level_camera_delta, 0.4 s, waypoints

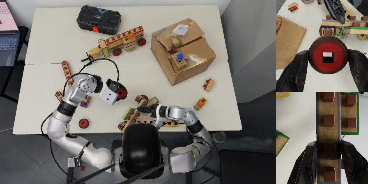R 3 888 215, -84 50 22, -53 -84 -13, 31. L -82 780 257, 70 71 -3, -50 46 -73, 51. Camera 1034, -1 95 32, 100 1 0

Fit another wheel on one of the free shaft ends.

R500500500500500500469 L530533497499501502460
